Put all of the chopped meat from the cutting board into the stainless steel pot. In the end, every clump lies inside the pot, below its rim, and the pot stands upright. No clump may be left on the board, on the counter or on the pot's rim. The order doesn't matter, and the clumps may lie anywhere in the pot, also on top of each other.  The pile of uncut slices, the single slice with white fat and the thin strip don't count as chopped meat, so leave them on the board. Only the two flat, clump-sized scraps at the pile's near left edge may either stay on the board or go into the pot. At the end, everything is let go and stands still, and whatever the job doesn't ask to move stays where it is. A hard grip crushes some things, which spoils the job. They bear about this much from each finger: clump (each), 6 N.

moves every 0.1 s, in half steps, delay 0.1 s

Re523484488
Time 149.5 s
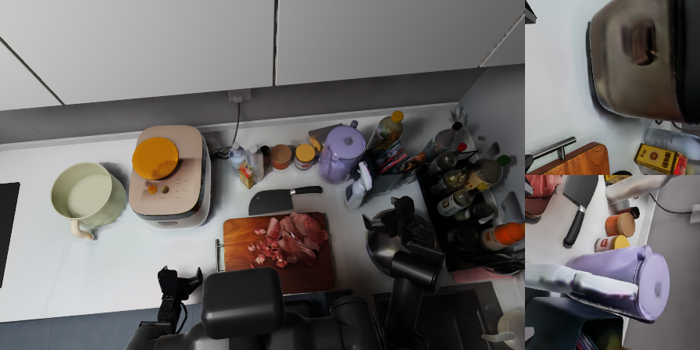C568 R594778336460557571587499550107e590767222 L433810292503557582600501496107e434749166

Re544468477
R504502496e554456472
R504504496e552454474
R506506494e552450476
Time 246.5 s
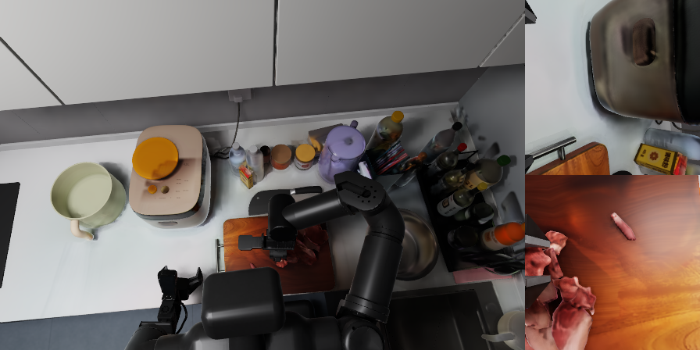C568 R515810302499600500500500600027e573701311 L433810292503557582600501496107e434749166

R570478504500512500500
R572482504500516500500
R574486502500520500500
R574488502500522500500
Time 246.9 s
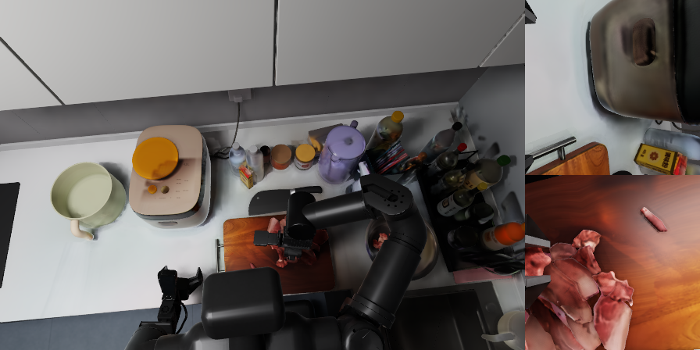C568 R528807303499600500510500599027e587698306 L433810292503557582600501496107e434749166

R574492504500522498500
R574496504500524498500
R574498502500526500500
R574498502500526500500
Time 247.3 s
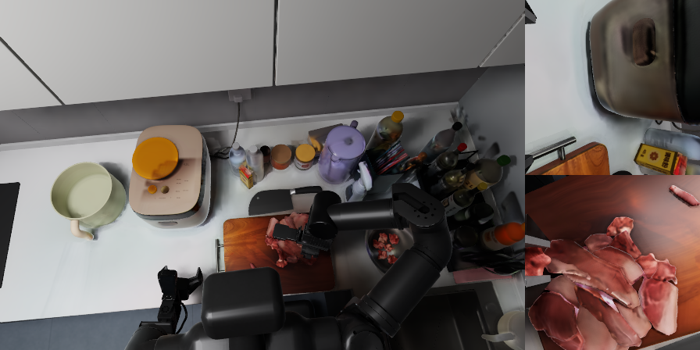C568 R543805304500600500526500596027e601697297 L433810292503557582600501496107e434749166

R574498502500526500500
R572498502500526500500
R574498500500528500500
R574500500500528500500
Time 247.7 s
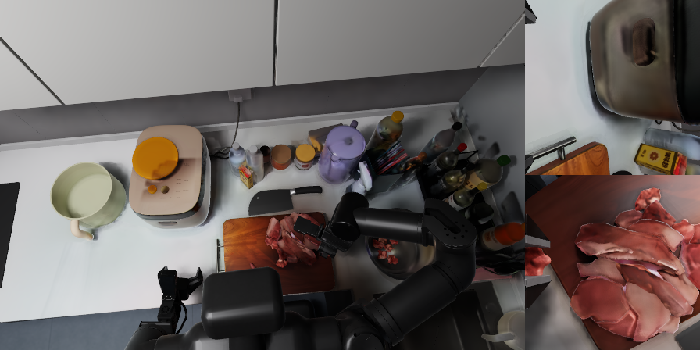C568 R558805304500600500544500590027e613698284 L433810292503557582600501496107e434749166

R572500502500526500500
R572500504500526500500
R574498504500526500500
R574498502500524500500
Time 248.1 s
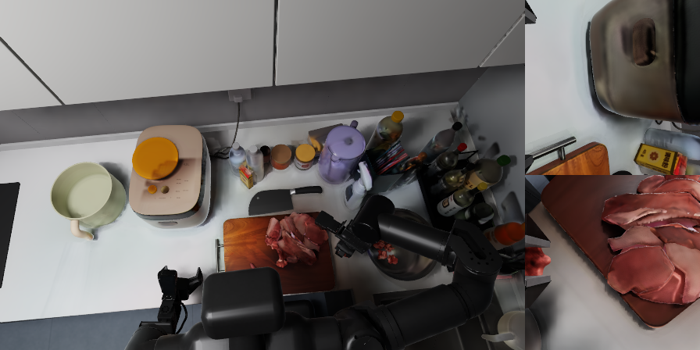C568 R573805304500600500559500580027e622701270 L433810292503557582600501496107e434749166

R572500502500522500500
R572500502500520500500
R572500502500520500500
R572498504502514500500
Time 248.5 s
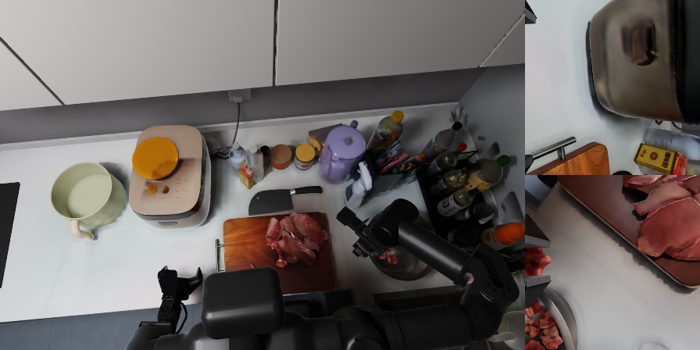C568 R588805305500600499570500571027e627705257 L433810292503557582600501496107e434749166

R572498506502506500500
R568498501
R568498499
R571500496
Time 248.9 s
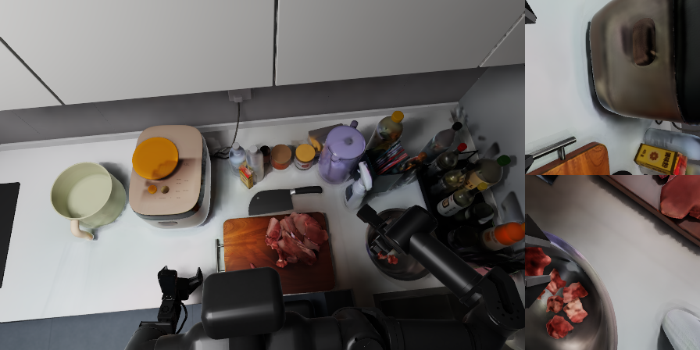C568 R603804306500600501573500568027e629709246 L433810292503557582600501496107e434749166

R570502498
R571512496
R572520498
R571522496
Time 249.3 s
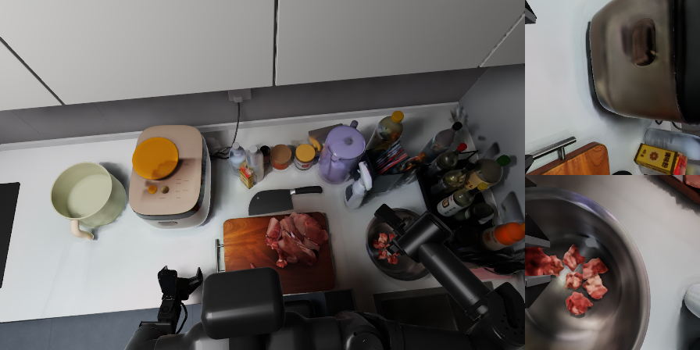C568 R617805307500600501573500568027e629709240 L433810292503557582600501496107e434749166

R557540494
R544556496
R537562495
R526566496
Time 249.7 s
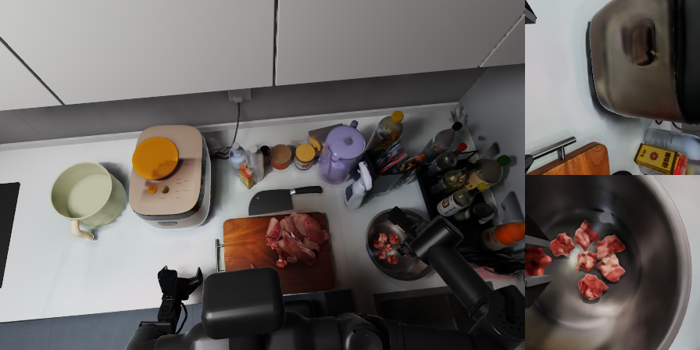C568 R628813307499600501574500568027e629709241 L433810292503557582600501496107e434749166

R516572495
R513574493
R511552493
R509532493
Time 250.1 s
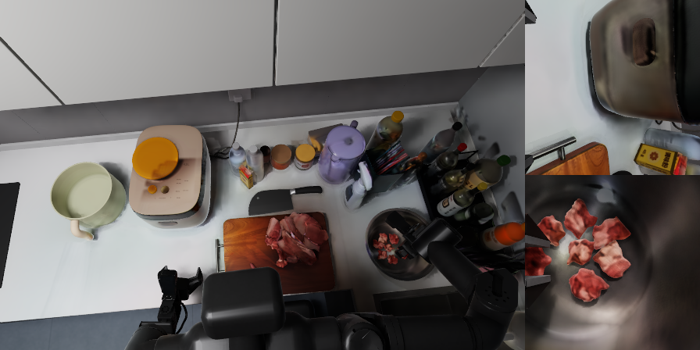C568 R630827307499600501574500567027e628709250 L433810292503557582600501496107e434749166

R504516496498500500516
R502506496498500500516
R502502498498500498511
hold
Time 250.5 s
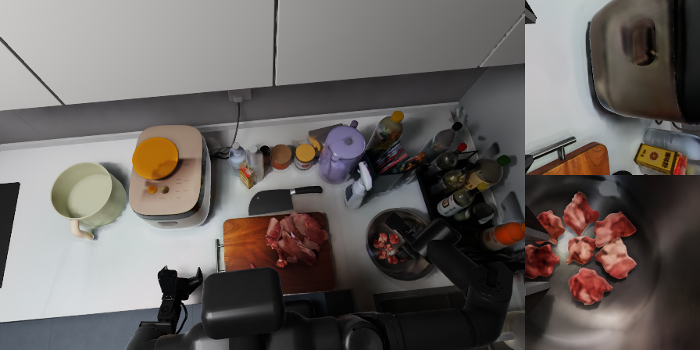C568 R631830306500600500574500567041e628709253 L433810292503557582600501496107e434749166

hold
hold
hold
R498462498
R496422496
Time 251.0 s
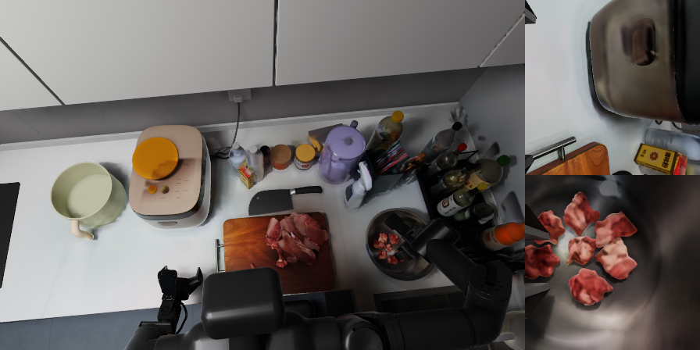C568 R631829305501600499573500568042e628709252 L433810292503557582600501496107e434749166

R482404499506502502500
R476404494506502502500
R473406486
R473408482
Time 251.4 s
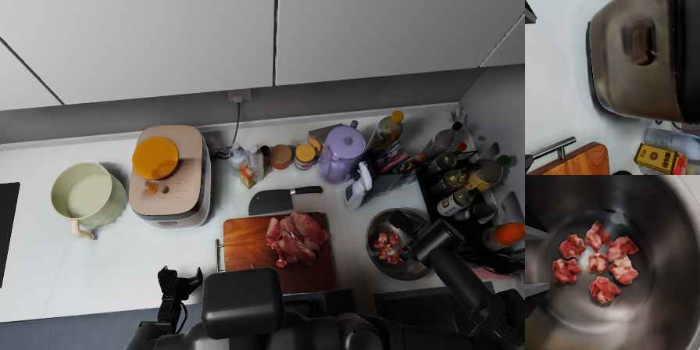C568 R628811303500600499574500568042e629709237 L433810292503557582600501496107e434749166

R474410478
R474410476
R485446487
R498482500
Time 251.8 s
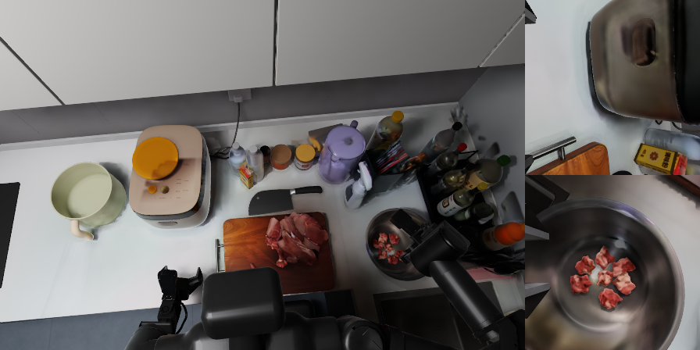C568 R623793298500600500574500567042e628707227 L433810292503557582600501496107e434749166

R502498498
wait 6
R496502506500498500500e502500506
R483504517500490500500e502500520
R463510533498480498500e504498544
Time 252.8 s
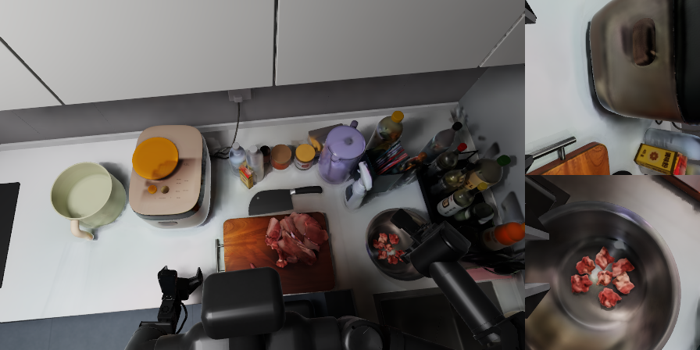C568 R623792299500600500573500568042e628706227 L433810292503557582600501496107e434749166

R442516546498468496500e507498567
R421520556498458496500e503498585
R401524556498452496500e498498600
R383530557498444494500e489500615
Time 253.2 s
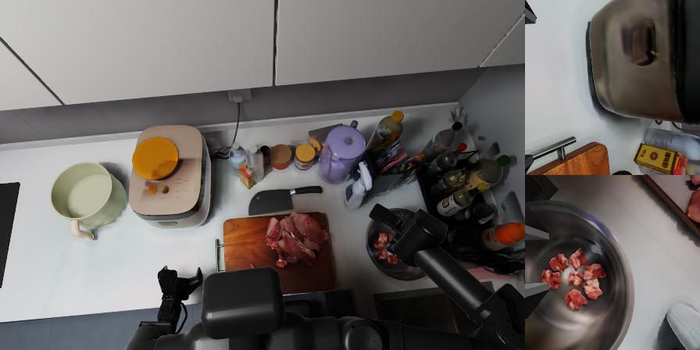C568 R610795309503600500555498583042e629706241 L433810292503557582600501496107e434749166

R366534548496438496500e478502625
R351536536496436498500e466506630
R340538519496434498500e452504631
R339534509498430498500e438504629
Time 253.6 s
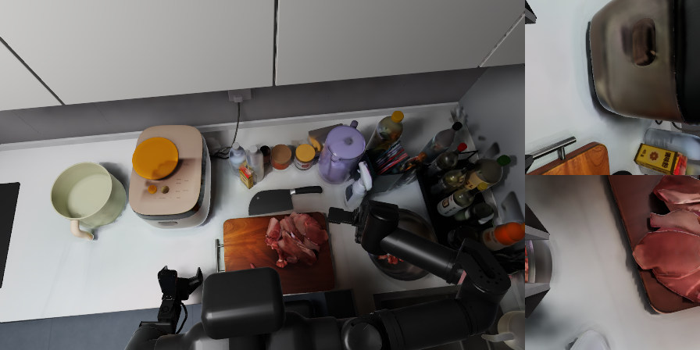C568 R583802318506600500515499599042e624707265 L433810292503557582600501496107e434749166

R336536489498430500500e426508621
R340538467496432502500e417512612
R347538450496434504500e410512601
R362534439496438504500e407512587
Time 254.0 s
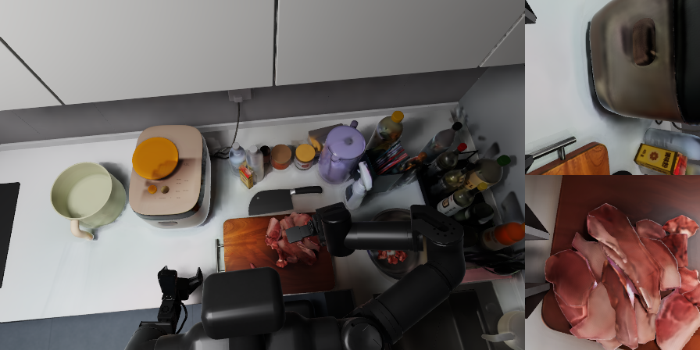C568 R550809315505600503467499594042e609708289 L433810292503557582600501496107e434749166

R379528430496442504500e406514573
R397524428496448504500e411514559
R417520429496454502500e420512546
R435516439496462502500e431510535
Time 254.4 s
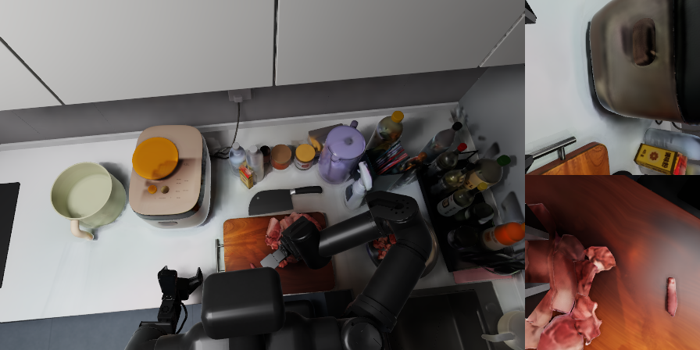C568 R526814302502600502434500575042e592711303 L433810292503557582600501496107e434749166

R454512452496474502500e450508522
R474508472498484502500e471504512
R491504487500492502500e488500505
R498502496
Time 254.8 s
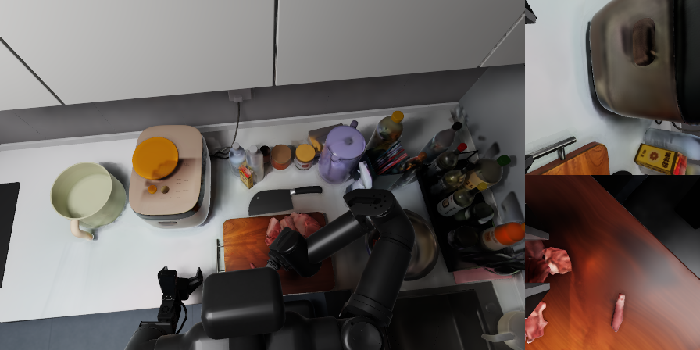C568 R518816295500600500422500563042e582712307 L433810292503557582600501496107e434749166

hold
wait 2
R500504498
R500508498
R500512498
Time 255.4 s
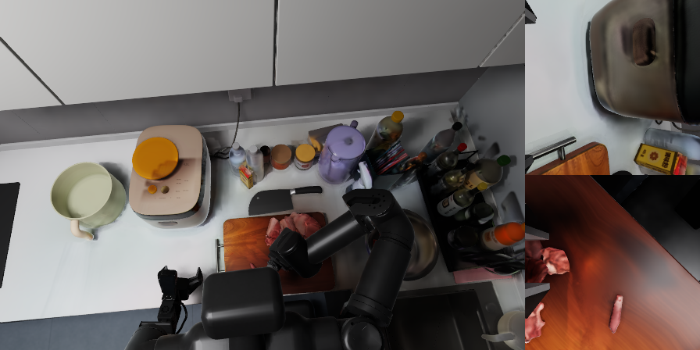C568 R518816294500600500422500562042e582712307 L433810292503557582600501496107e434749166

R500512500
R500512500500498500500
R500510500
R500510498
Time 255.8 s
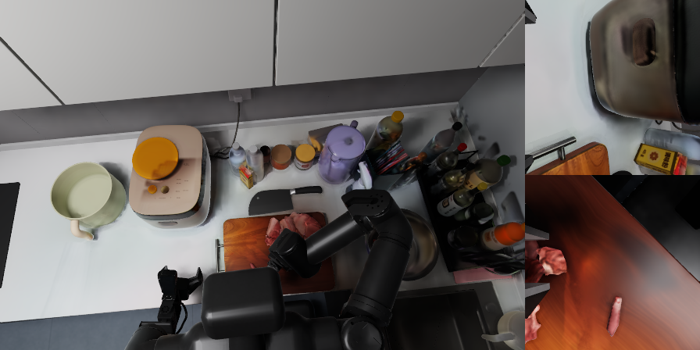C568 R518818294500600500421500562042e582713308 L433810292503557582600501496107e434749166

R500512500500498500500
R500512500
R502512500500498498500
R500512500
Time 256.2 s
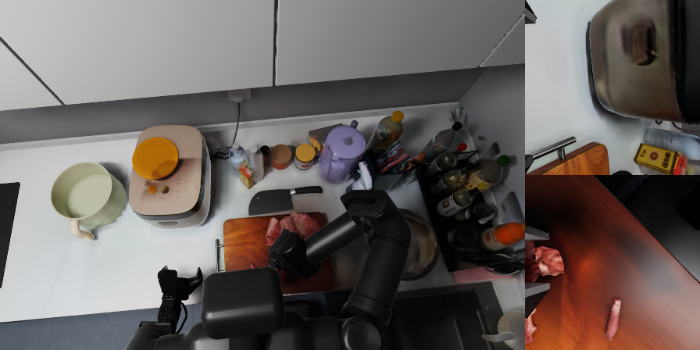C568 R518820294500600500421500561042e581714308 L433810292503557582600501496107e434749166

R500512500500496500500
R500510498
R502510500
R502512500
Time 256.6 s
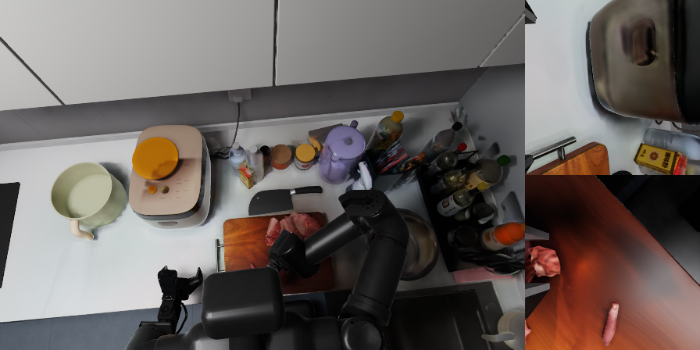C568 R518822294500600500420500559042e580715308 L433810292503557582600501496107e434749166

R502512500
R500512498500498500500
R500510500
R500512500
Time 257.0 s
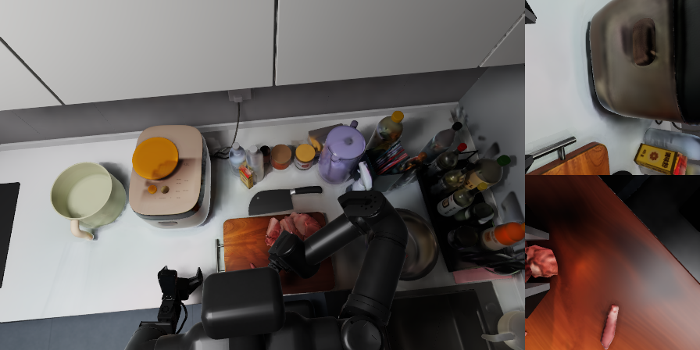C568 R518824294500600500419500559042e579716308 L433810292503557582600501496107e434749166

R500512500
R500512500
R500512500
R500512500
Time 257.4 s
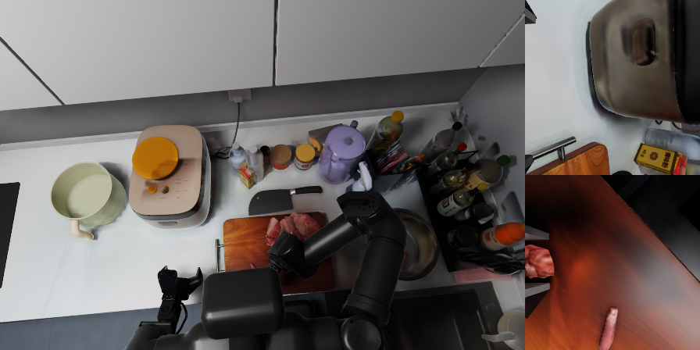C568 R518826294500600500419500559042e579717308 L433810292503557582600501496107e434749166

R500508498
R500508500
R500510500
R502512500
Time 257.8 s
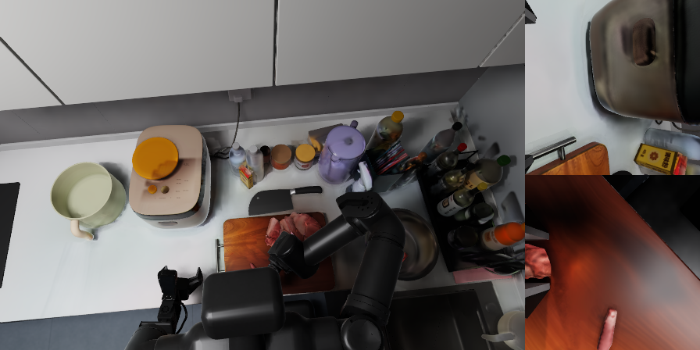C568 R518828294500600500419500559042e579718308 L433810292503557582600501496107e434749166

R500508500
hold
hold
hold
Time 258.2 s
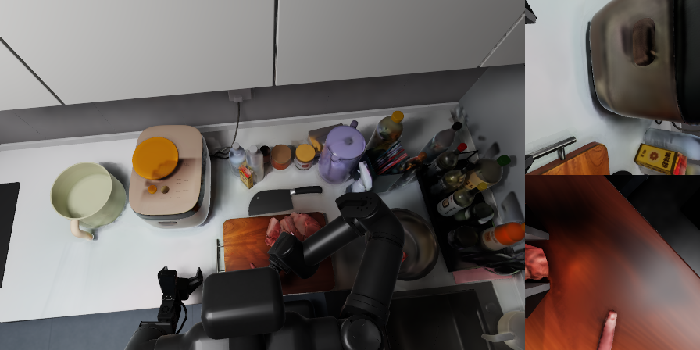C568 R518829294500600500419500559042e578719308 L433810292503557582600501496107e434749166

R500500500500500500483
R500500500500500500483
R500500500500500500489
hold
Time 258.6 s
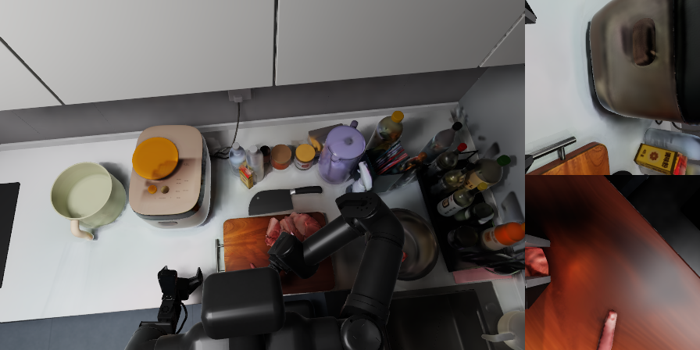C568 R518829294500600500419500559028e578719308 L433810292503557582600501496107e434749166

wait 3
R500500498
R498498498
R498498496
R496498496
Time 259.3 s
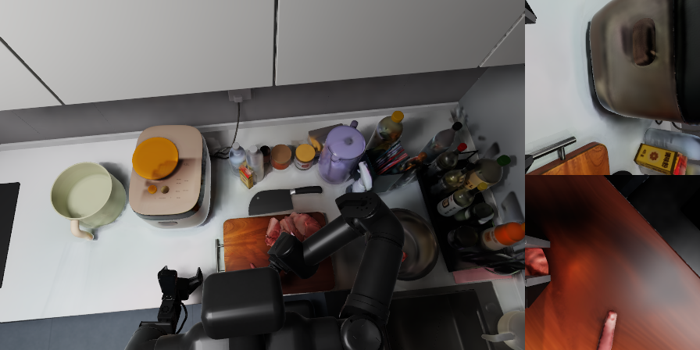C568 R518829294500600500419500559027e578719308 L433810292503557582600501496107e434749166

R494476496
R494452494
R498442500
R504446504
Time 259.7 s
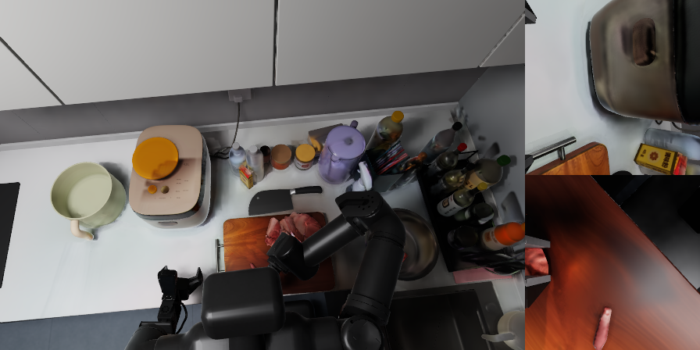C568 R518823292500600500419500558027e579716308 L433810292503557582600501496107e434749166

R523440510
R539434515
R529458512
R511486509
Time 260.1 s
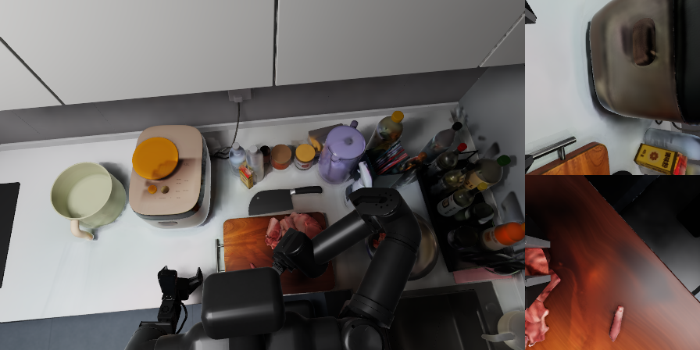C568 R522812293500600500419500558027e585707307 L433810292503557582600501496107e434749166

R504498500
hold
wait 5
R528490504
R556480508
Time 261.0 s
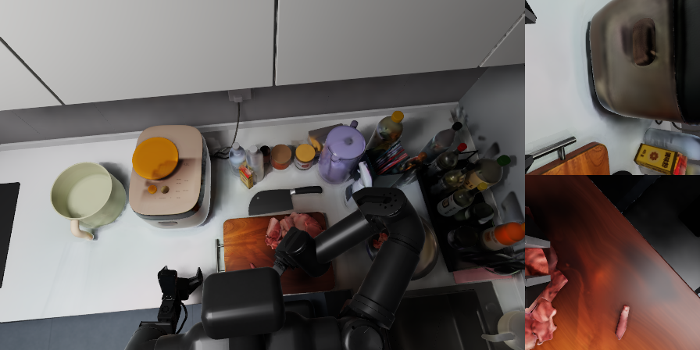C568 R524811294500600500419500558027e588704305 L433810292503557582600501496107e434749166

R567478513
R569480516
R571484516
R571486516
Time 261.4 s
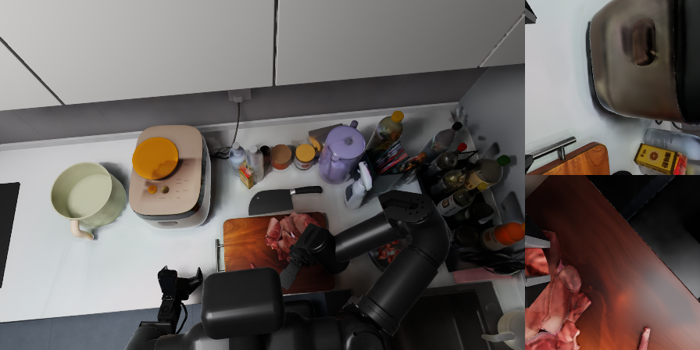C568 R536807296500600500419500558027e600696298 L433810292503557582600501496107e434749166

R571490516
R573494518
R573496518
R573498518
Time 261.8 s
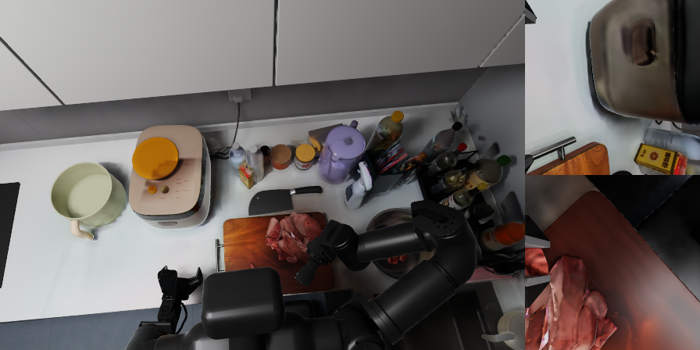C568 R550805298499600500418500558027e611690286 L433810292503557582600501496107e434749166

R575498518
R573498520
R571496520
R573496520
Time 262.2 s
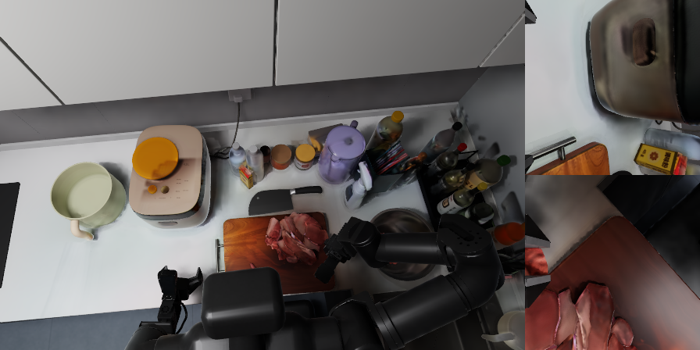C568 R564805300500600499418500558027e618687275 L433810292503557582600501496107e434749166

R573496520
R575496520502512498500
R577496520502520498500
R573496520502522498500
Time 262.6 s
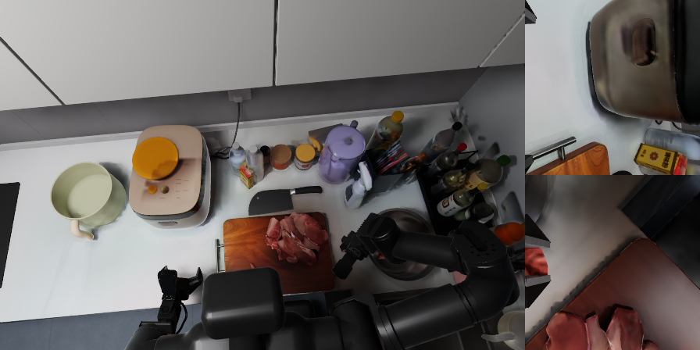C568 R578805302499600499422500562027e620682269 L433810292503557582600501496107e434749166

R575496518500524498500
R577498516500526498500
R571498516502524498500
R569498516502528498500
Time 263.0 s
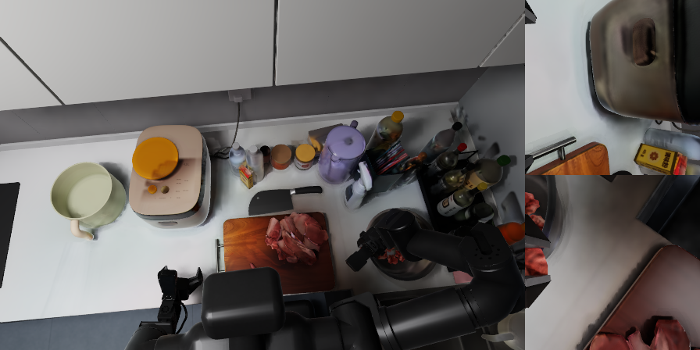C568 R592805305499600499434500575027e620678266 L433810292503557582600501496107e434749166

R573496516500532498500
R561496513500524498500
R561496513502524498500
R569498514502530498500
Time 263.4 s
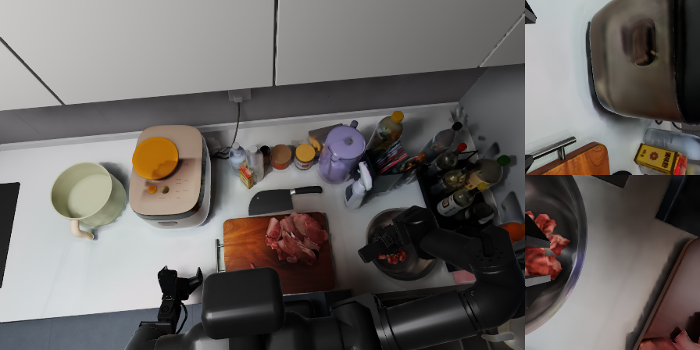C568 R605804307499600499450500586027e620677264 L433810292503557582600501496107e434749166

R559498513502524496500
R557498513500522498500
R565498513500528500500
R559500513502524498500
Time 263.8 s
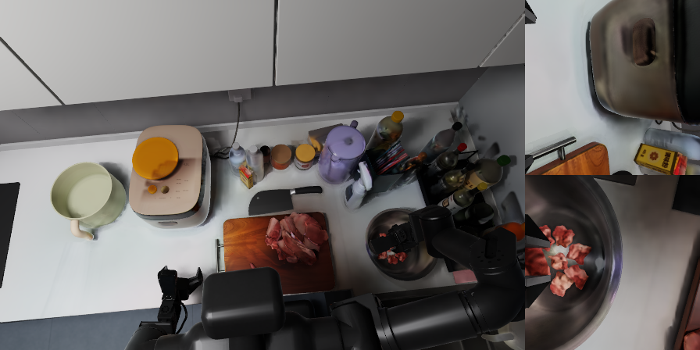C568 R617804309499600499467500594027e621677263 L433810292503557582600501496107e434749166

R555510510500524498500
R561520511500528500500
R559520511502524500500
R544536507500522500500
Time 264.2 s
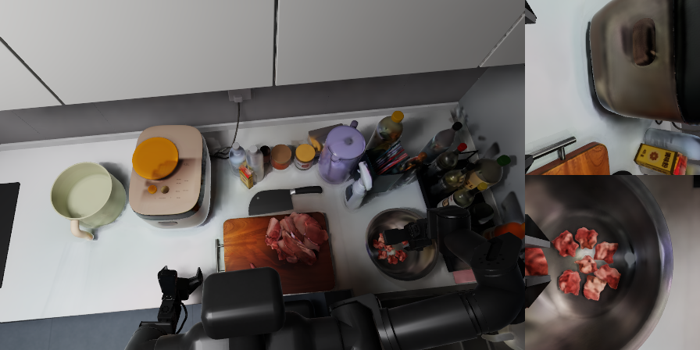C568 R629806311500600500485500599027e623682262 L433810292503557582600501496107e434749166

R538554507500524500500
R532560507500524500500
R524564504500516500500
R514570505502510500500
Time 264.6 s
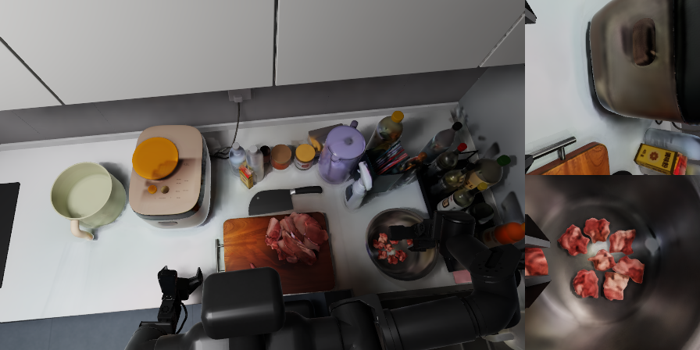C568 R636817312500600499500501600027e626696258 L433810292503557582600501496107e434749166

R508570503502510500500
R502548504502508502500
R497528508504506502500
R501508512504502500537
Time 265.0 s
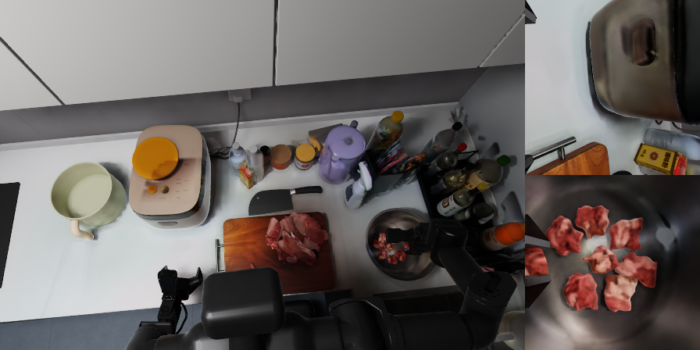C568 R637829311500600499504501600027e627714251 L433810292503557582600501496107e434749166

R502500506502500500537
R504498504502500500526
R504498502500500500508
R504498502
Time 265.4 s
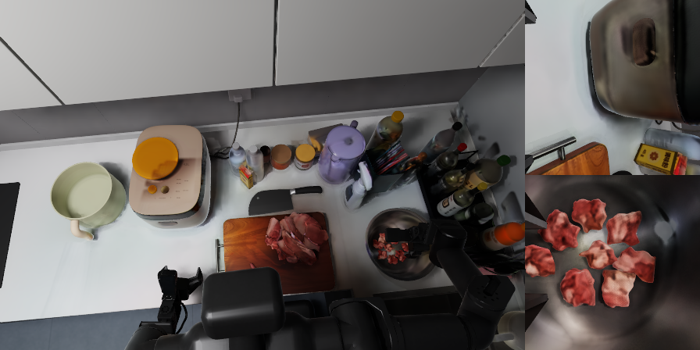C568 R637830312500600500504500600062e627717250 L433810292503557582600501496107e434749166

R504498504
hold
hold
R500480500
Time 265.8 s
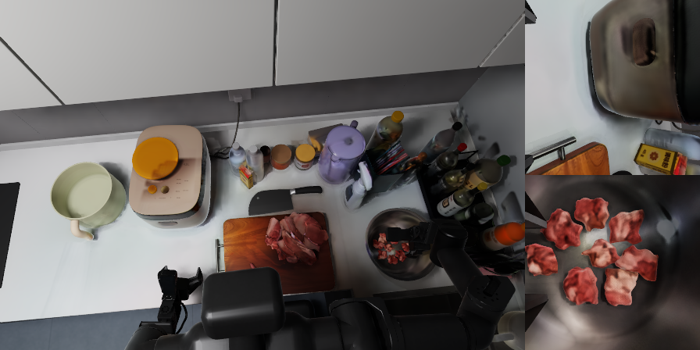C568 R638829312500600500504500600063e627715251 L433810292503557582600501496107e434749166

R500460500
R504430498
R503412490
R495406484494496494500
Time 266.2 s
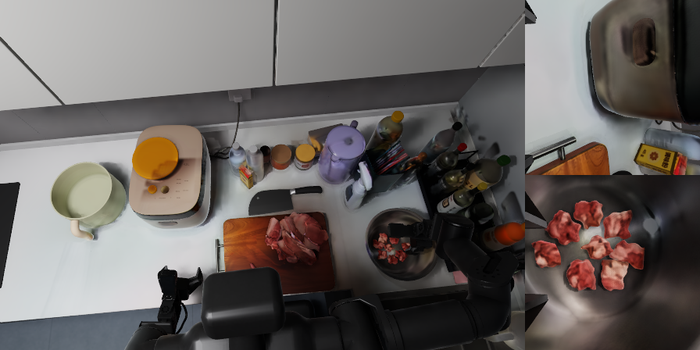C568 R636819314497600502506498600063e626699259 L433810292503557582600501496107e434749166

R477408490
R482444499
R498480502
R502500496
